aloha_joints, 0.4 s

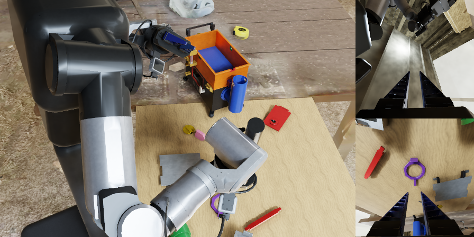R joints 9 -47 -6 -123 -58 82 55, 261 -303 69, 16 20 -97, -77 63 0, 35. L joints -10 20 -10 -95 -46 -74 144, 295 -9 330, 1 -93 37, 75 -24 -62, 28. Camera -108 -718 895, 32 61 -73, 89 -46 0
[-0.175, 0.347, -0.182, -1.665, -0.805, -1.283, 2.513, 0.27, 0.161, -0.828, -0.102, -2.140, -1.018, 1.428, 0.967, 0.34]

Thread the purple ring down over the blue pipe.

[-0.218, 0.334, -0.165, -1.644, -0.801, -1.325, 2.578, 0.27, 0.161, -0.828, -0.102, -2.140, -1.018, 1.428, 0.967, 0.32]
